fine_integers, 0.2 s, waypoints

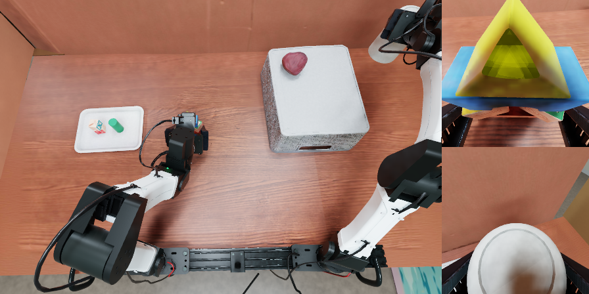R 583 -451 295, 81 -28 -52, -33 -95 0, 76. L 398 151 72, 85 -4 -53, -7 -100 -5, 85. Camera 68 37 784, 35 2 -94, -2 -100 -3
58277,-45059,29511,25716,-4315,14408,7587,39827,15117,7216,-27423,1361,-15151,8533

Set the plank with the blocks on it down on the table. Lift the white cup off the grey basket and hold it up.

58235,-45084,29459,25745,-4273,14405,7061,39918,9249,6702,-26861,9,-15318,8082
